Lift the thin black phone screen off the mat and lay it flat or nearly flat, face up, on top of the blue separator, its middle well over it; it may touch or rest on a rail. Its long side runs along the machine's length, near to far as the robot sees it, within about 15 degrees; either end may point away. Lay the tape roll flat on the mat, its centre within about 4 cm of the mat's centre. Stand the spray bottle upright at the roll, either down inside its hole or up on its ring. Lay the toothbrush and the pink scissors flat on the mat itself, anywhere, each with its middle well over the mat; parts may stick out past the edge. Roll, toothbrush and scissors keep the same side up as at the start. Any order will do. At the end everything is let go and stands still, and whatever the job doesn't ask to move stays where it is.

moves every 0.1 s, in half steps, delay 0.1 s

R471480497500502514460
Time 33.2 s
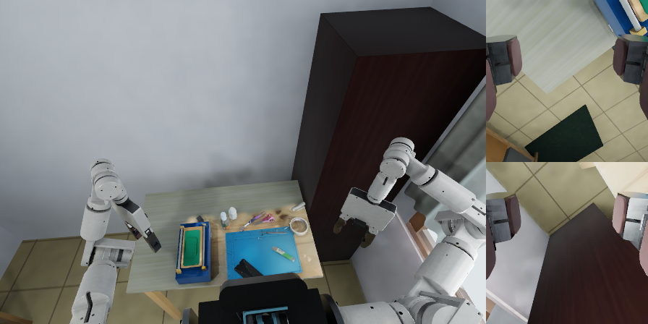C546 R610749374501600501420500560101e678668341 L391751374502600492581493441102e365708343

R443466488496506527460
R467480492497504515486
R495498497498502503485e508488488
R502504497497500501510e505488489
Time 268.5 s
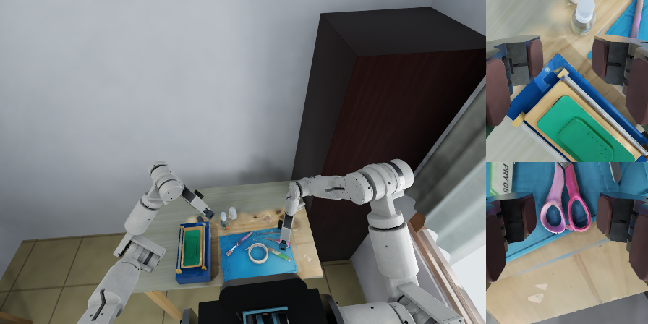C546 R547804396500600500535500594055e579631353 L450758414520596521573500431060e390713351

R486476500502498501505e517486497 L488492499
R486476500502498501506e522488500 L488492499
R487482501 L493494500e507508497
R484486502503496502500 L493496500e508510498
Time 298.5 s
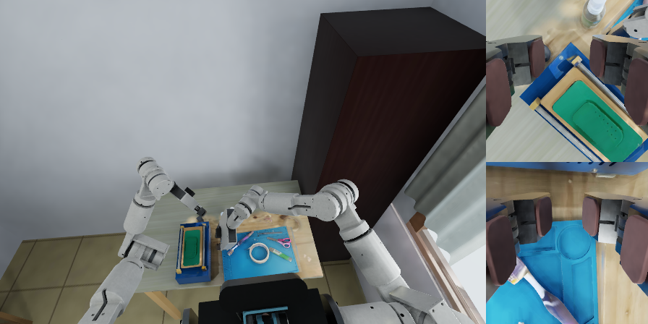C546 R462804397470594518497480598041e561655355 L442752413520596522573500431058e394714351

hold
hold
hold
hold
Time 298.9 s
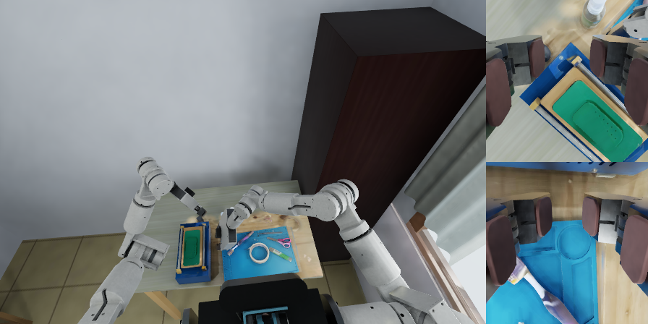C546 R462804397470594518497480598041e561655355 L442752413520596522573500431058e394714351

hold
hold
hold
hold
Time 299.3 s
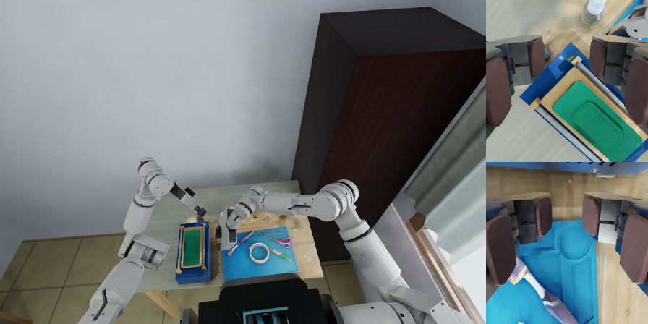C546 R462804397470594518497480598041e561655355 L442752413520596522573500431059e394714351

hold
hold
hold
hold
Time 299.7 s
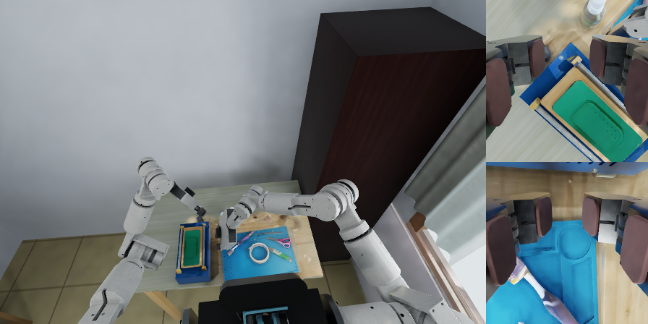C546 R462804397470594518497480598041e561655355 L442752413520596522573500431058e394714351

hold
hold
hold
hold
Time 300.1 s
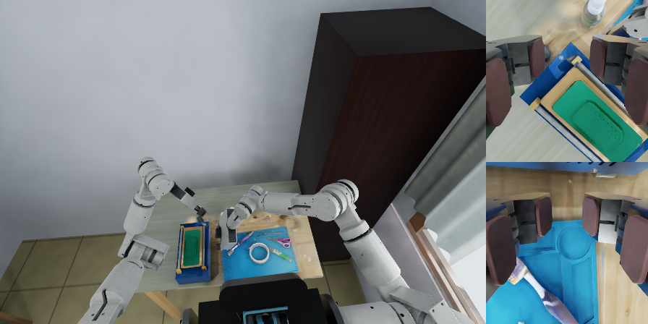C546 R462804397470594518497480598041e561655355 L442752413520596522573500431058e394714351

hold
hold
hold
hold
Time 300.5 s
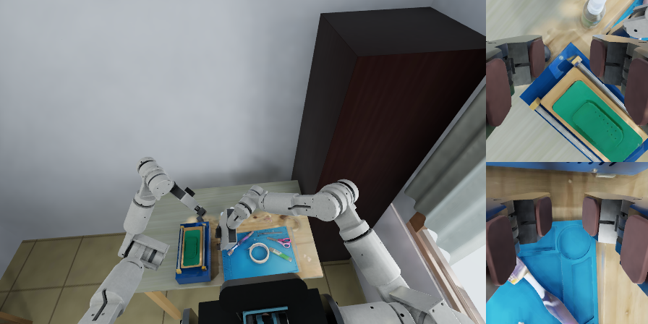C546 R462804397470594518497480598041e561655355 L442752413520596522573500431057e394714351

hold
hold
R497500501
R496500499
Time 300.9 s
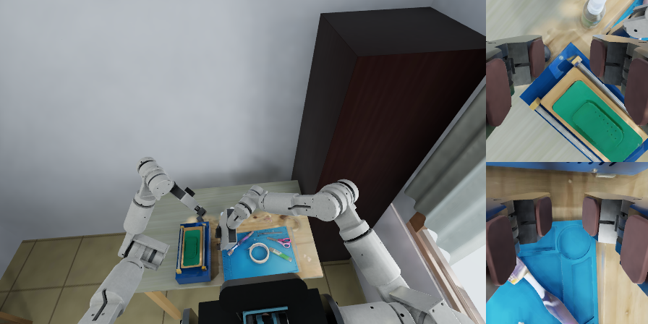C546 R462804397470594518497480598041e561655355 L442752413520596522573500431058e394714351

R496500499
R496500502
R494500501
R494500501
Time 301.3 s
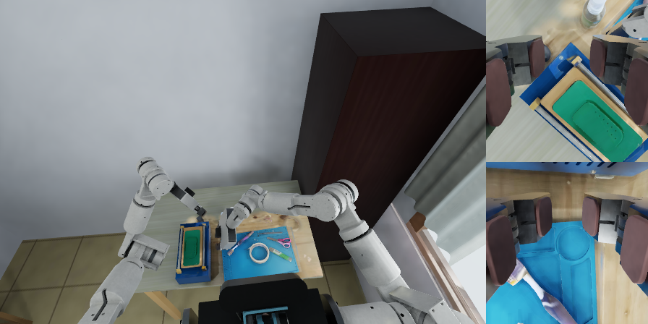C546 R461803398470594518497480598041e560656355 L442752413520596522573500431057e394714351

R494500501
R494500501
R494500501
R494500501
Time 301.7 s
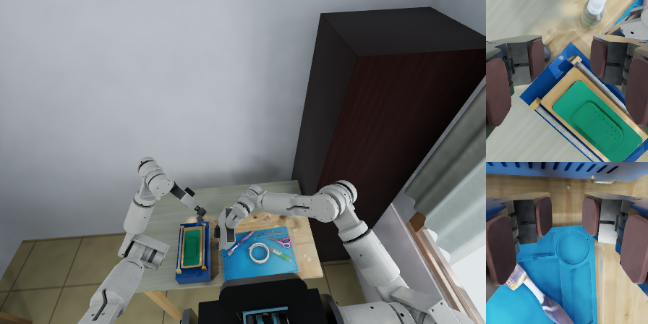C546 R460803398469594518497480598041e560656354 L442752413520596522573500431057e394714351

R497502501
hold
R500502500
R500504500
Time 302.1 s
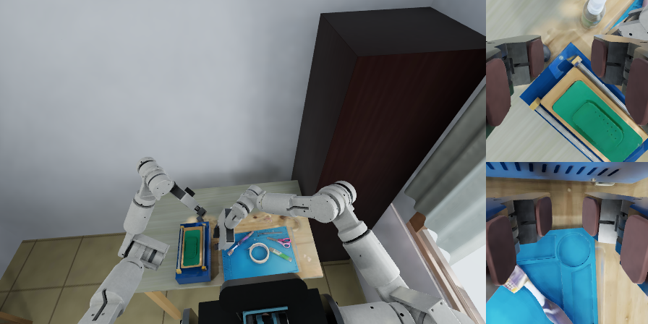C546 R460803397469594518497481598041e559657354 L442752413520596522573500431058e394714351

R498504499
R499504502
R499504502
hold
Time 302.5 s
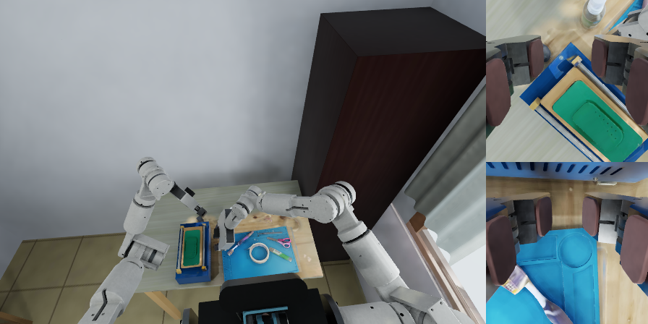C546 R460804397469594517497481598041e559657354 L442752413520596522573500431058e394714351

R500502500
R500504500
hold
hold
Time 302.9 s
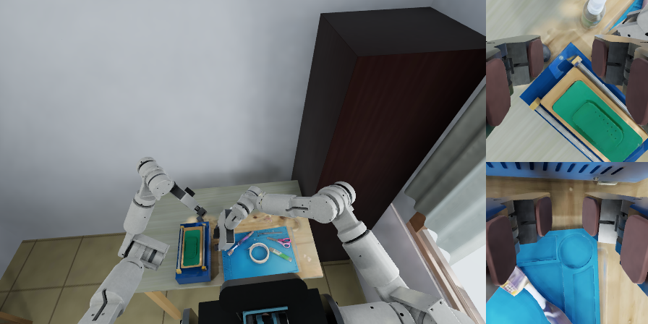C546 R459805397469594517497481598041e559658354 L442752413520596522573500431058e394714351

hold
hold
hold
hold
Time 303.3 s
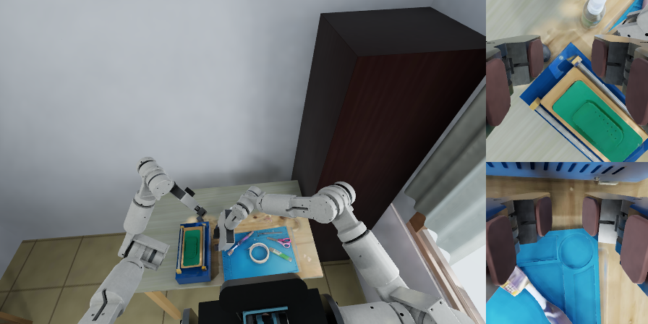C546 R459805397469594517497481598041e559658354 L442752413520596522573500431058e394714351

hold
R499502502
hold
hold
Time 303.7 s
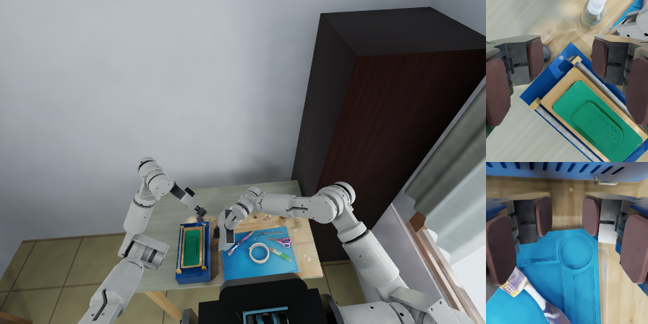C546 R459805397469594518497481598041e559658354 L442752413520596522573500431058e394714351

hold
hold
hold
hold
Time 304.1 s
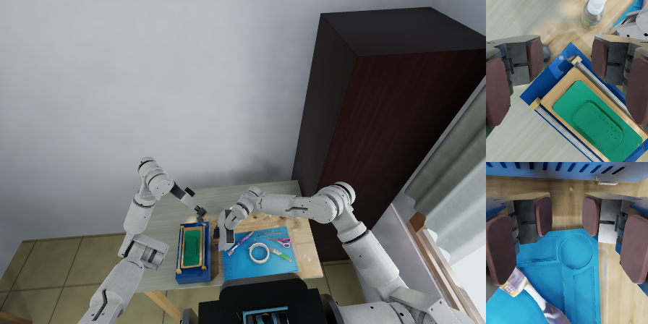C546 R459805397469594518497481598041e559658354 L442752413520596522573500431059e394714351

hold
R500502500
hold
hold
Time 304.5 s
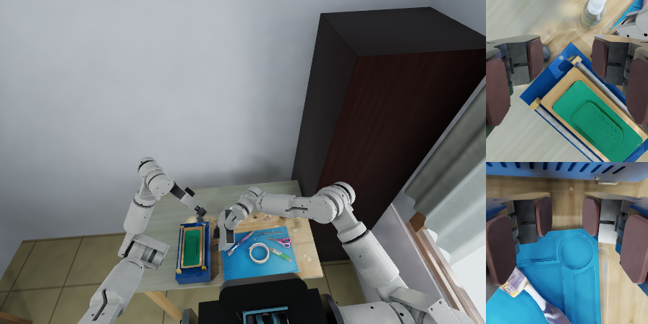C546 R459806397469594517497481598041e559658354 L442752413520596522573500431059e394714351

hold
hold
hold
hold
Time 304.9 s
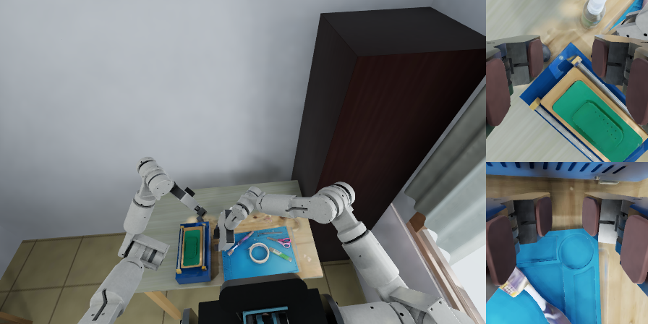C546 R459806397469594517497481598041e559658354 L442752413520596522573500431059e394714351

hold
hold
hold
hold
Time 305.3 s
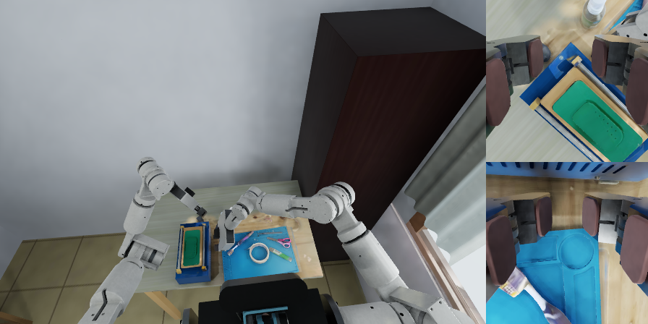C546 R459806397469594517497481598041e559658354 L442752413520596522573500431059e394714351

hold
hold
hold
hold
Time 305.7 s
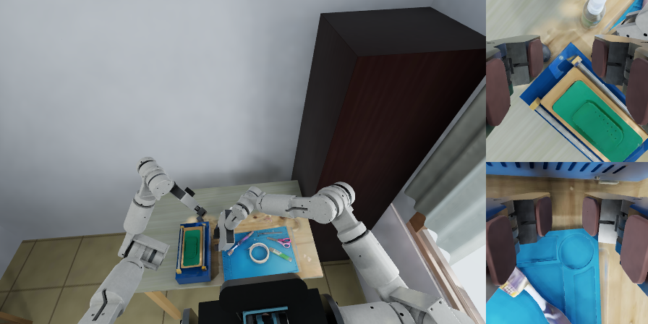C546 R459806397469594517497481598041e559658354 L442752413520596522573500431060e394714351

hold
hold
R500502500
hold
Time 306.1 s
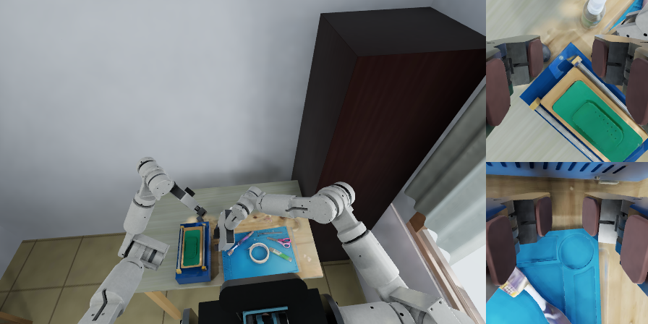C546 R459806397469594517497481598041e559658354 L442752413520596522573500431060e394714351

hold
hold
hold
hold
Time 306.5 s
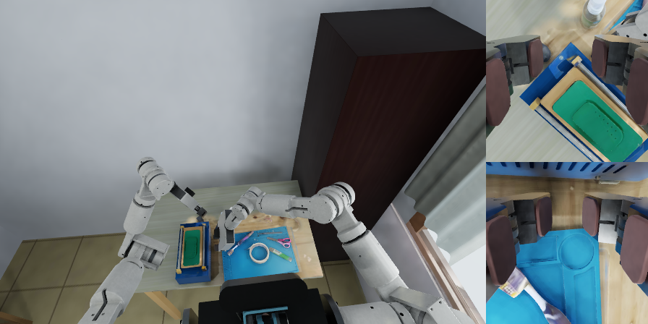C546 R459806397469594517497481598041e559658354 L442752413520596522573500431060e394714351

hold
R500502500
hold
hold
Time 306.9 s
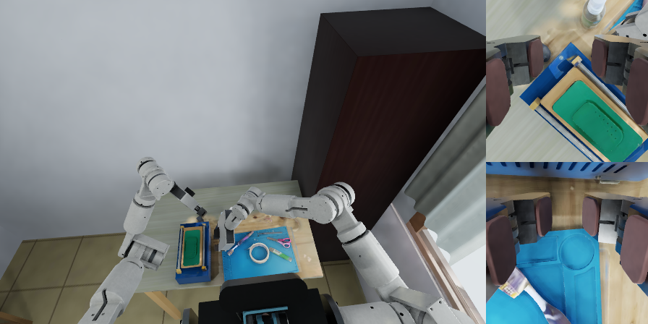C546 R459806397469594517497481598041e559659354 L442752413520596522573500431060e394714351

hold
hold
hold
hold
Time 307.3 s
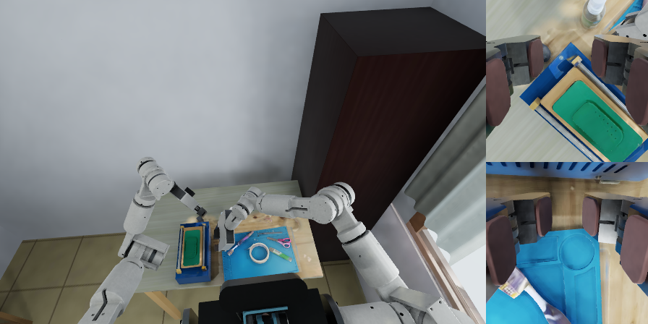C546 R459806397469594517497481598041e559659354 L442752413520596522573500431060e394714351

hold
hold
hold
hold
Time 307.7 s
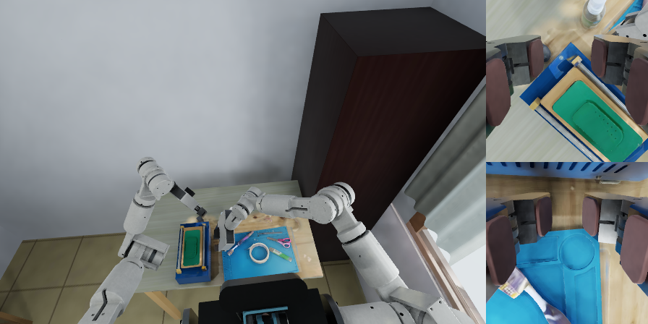C546 R459806397469594517497481598041e559659354 L442752413520596522573500431060e394714351

hold
hold
hold
hold
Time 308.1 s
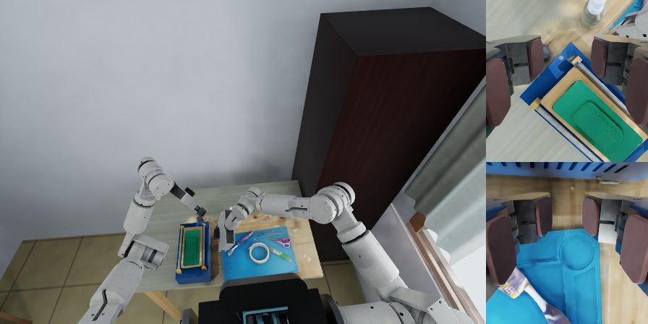C546 R459806397469594517497481598041e559659354 L442752413520596522573500431060e394714351

hold
hold
hold
hold
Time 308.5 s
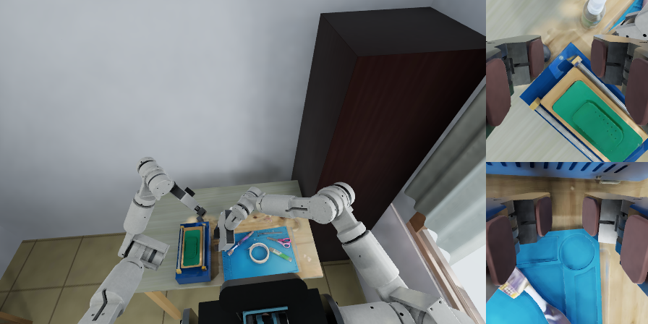C546 R459806397469594517497481598041e559659354 L442752413520596522573500431059e394714351

hold
hold
hold
hold
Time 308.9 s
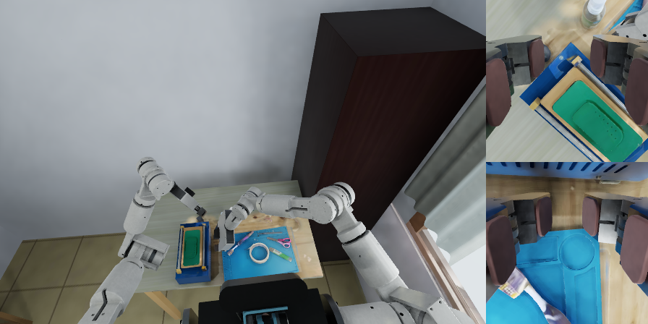C546 R459806397469594517497481598041e559659354 L442752413520596522573500431059e394714351

hold
hold
hold
hold
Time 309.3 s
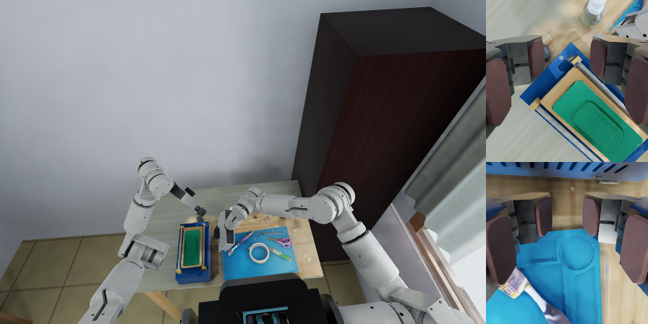C546 R459806397469594517497481598041e559659354 L442752413520596522573500431059e394714351

hold
hold
hold
hold
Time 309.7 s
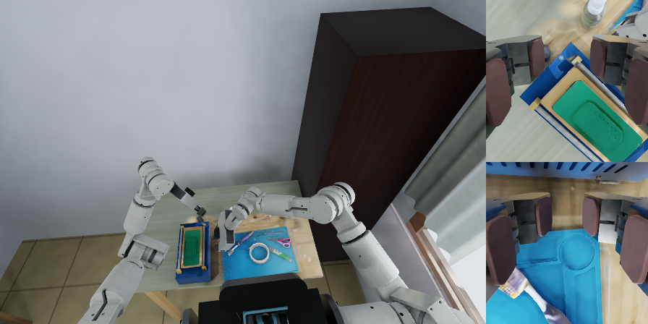C546 R459806397469594517497481598041e559659354 L442752413520596522573500431059e394714351

hold
hold
hold
hold
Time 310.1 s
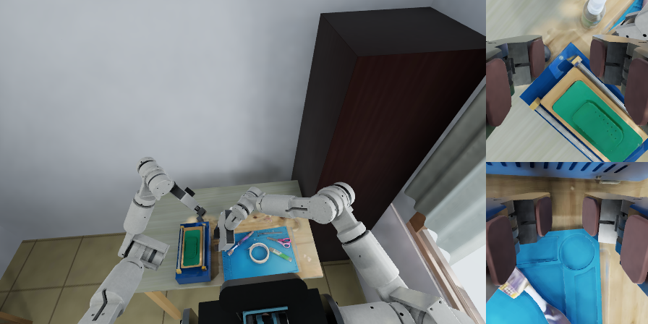C546 R459806397469594517497481598041e559659354 L442752413520596522573500431058e394714351

hold
hold
hold
hold
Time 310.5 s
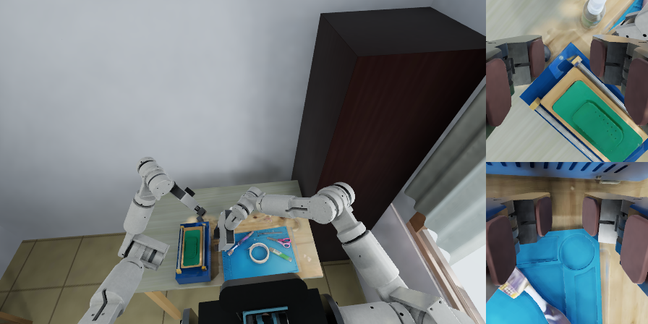C546 R459806397469594517497481598041e559659354 L442752413520596522573500431058e394714351

hold
hold
hold
hold
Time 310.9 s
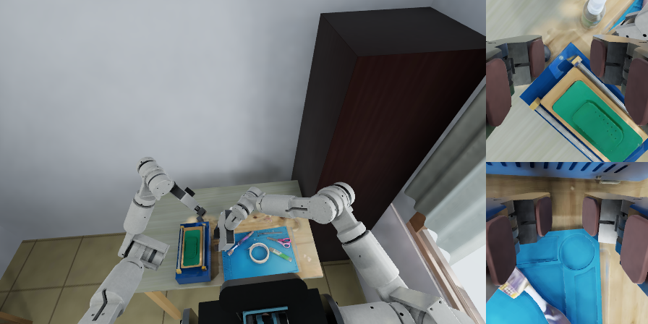C546 R459806397469594517497481598041e559659354 L442752413520596522573500431057e394714351

hold
hold
hold
hold
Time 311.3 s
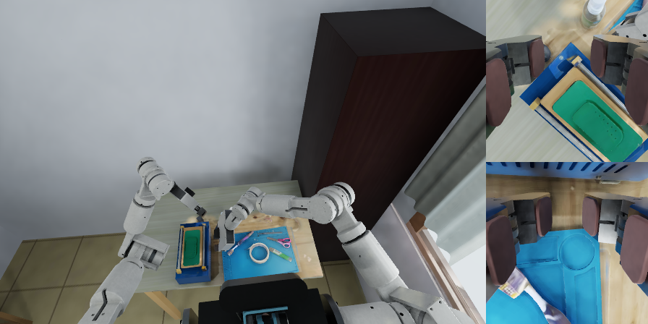C546 R459806397469594517497481598041e559659354 L442752413520596522573500431057e394714351

hold
hold
hold
hold
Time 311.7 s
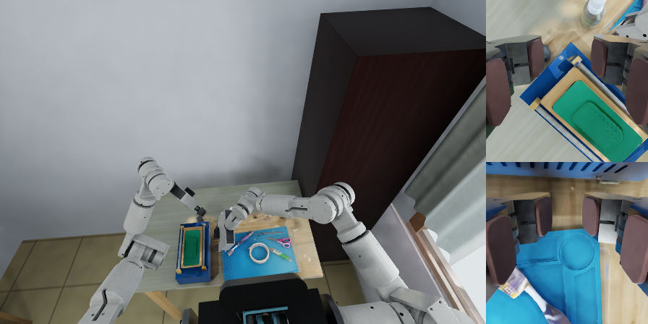C546 R459806397469594517497481598041e559659354 L442752413520596522573500431058e394714351

hold
hold
hold
hold
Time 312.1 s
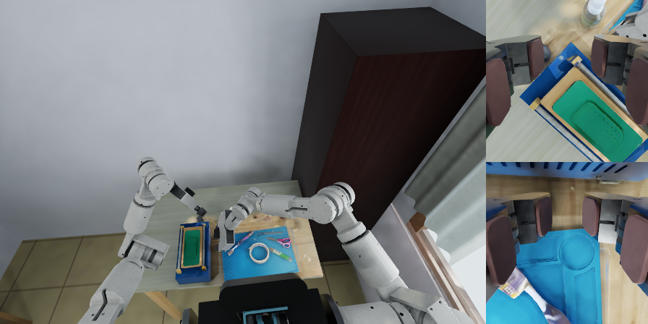C546 R459806397469594517497481598041e559659354 L442752413520596522573500431056e394714351

hold
hold
hold
hold
